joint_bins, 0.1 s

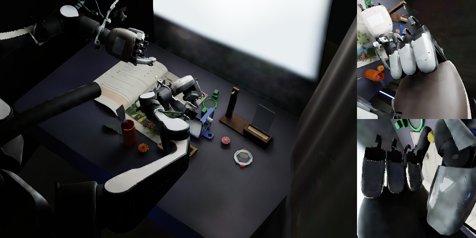R joints -26 -126 114 -94 -55 0, 557 9 34, 14 -25 -96, -98 -16 -10, 10, tips 22 84 71, 24 50 78, 9 71 10, 26 66 -2, 39 65 -17. L joints 6 -43 74 102 -60 34, 496 187 263, 34 -11 -94, 1 -99 12, 88, tips 33 -121 79, 29 -5 84, 25 -66 19, 40 -65 2, 52 -63 -12. Camera -208 -462 1119, 51 36 -79, 58 -82 0

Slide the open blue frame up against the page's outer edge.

128 127 129 129 126 128 0 128 128 128 128 128 128 128 128 128 128 128 128 128 128 128 128 128 128 128 128 128 251 128 128 128 128 128 128 128 128 128 128 128 128 128 128 128
